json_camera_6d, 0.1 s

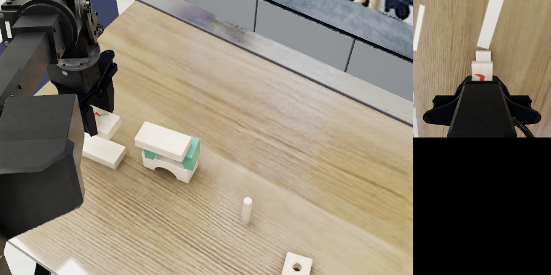R -126 -25 635, -1 58 81, 44 -73 52, 27. Camera 584, 0 -58 -81
{"arm": {"position": [-0.126, -0.025, 0.635], "rotation": [-0.897, -0.364, 0.251, 0.442, -0.729, 0.523], "gripper": 0.027}}

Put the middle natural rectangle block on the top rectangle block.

{"arm": {"position": [-0.130, -0.008, 0.662], "rotation": [-0.898, -0.365, 0.248, 0.441, -0.734, 0.517], "gripper": 0.017}}
